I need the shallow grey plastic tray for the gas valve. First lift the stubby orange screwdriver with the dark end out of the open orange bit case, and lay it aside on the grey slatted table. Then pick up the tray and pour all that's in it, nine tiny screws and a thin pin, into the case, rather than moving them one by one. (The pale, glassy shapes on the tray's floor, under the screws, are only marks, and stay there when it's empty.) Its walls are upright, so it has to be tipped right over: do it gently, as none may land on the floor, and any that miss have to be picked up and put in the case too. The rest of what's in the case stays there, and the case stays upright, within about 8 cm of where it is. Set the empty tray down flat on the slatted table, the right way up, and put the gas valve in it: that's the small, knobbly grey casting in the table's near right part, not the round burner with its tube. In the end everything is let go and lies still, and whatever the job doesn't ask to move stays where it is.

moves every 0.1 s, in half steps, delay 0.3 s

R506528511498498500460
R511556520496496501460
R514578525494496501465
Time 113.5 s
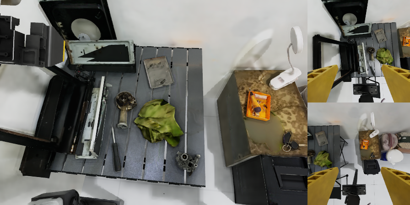C563 R578566294507588547599498489094 L441566309507587550599500487094

R514580525492494501483
R514580525492492501492
R514582525492492501500
R514586525491492503500
R514586525491492503500
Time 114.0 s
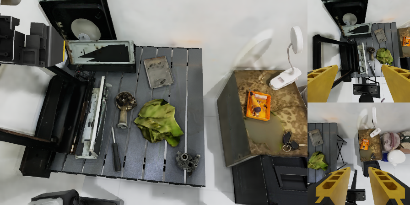C563 R580580300506589545600498491038 L441566309507587550599500487094

R514586527491492503500
R512586526493490503500
R510586524493490503500
R510584522491490505500
R510584524491490505500
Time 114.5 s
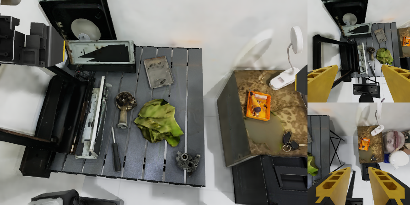C563 R584597307505591541600497494038 L441566309507587550599500487094

R512586524491492505500
R510588524491492503500
R510588522491492503500
R512586522491492503500
R513586520491492505500
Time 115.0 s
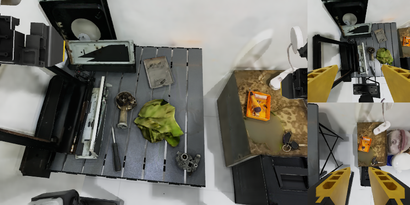C563 R588614313503593537600497497038 L441566309507587550599500487094

R512586522493492503500
R512588522493492503500
R511588520491490505500
R511588520491490505500
R514584525493492503500
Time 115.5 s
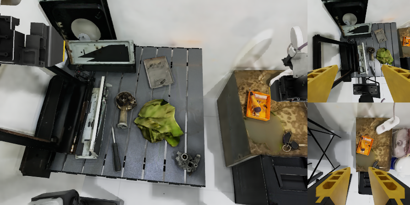C563 R591631320502594534600497501038 L441566309507587550599500487094

R517576533496492501500
R518572540498492502500
R521570542500492502500
R520564538500492502500
R515544529500494500500
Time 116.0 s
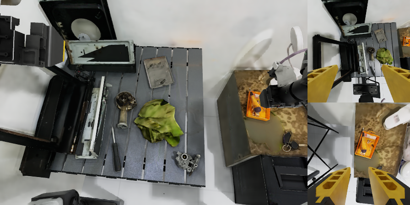C563 R593651323499597526600500504038 L441566309507587550599500487094

R512536526502494500500
R512532526504494501500
R510534522
R507534515
R506526513
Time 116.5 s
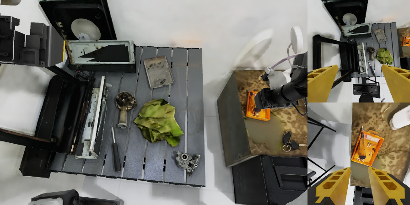C563 R596662327499597524600500507038 L441566309507587550599500487094

R506520515
R506516515
R506518515502496500500
R506518515
R507518515
